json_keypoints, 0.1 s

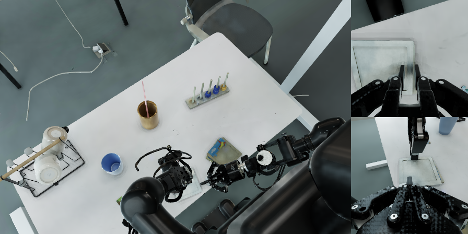R 227 42 43, 30 81 -50, 94 -34 0, 0. L 279 146 27, 0 0 -100, 26 97 0, 19. Camera 157 236 1108, 32 -24 -92, -60 -80 0
{"right": {"points": [190.7, -55.4, 103.3, 217.1, 45.7, 43.4, 235.9, 38.8, 43.5]}, "left": {"points": [279.3, 145.9, 147.2, 284.1, 164.6, 27.2, 273.9, 127.2, 27.2]}}

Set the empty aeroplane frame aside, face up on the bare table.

{"right": {"points": [190.8, -55.4, 103.3, 217.1, 45.6, 43.3, 235.9, 38.8, 43.4]}, "left": {"points": [279.2, 146.0, 143.2, 284.3, 165.1, 23.2, 273.8, 126.7, 23.2]}}
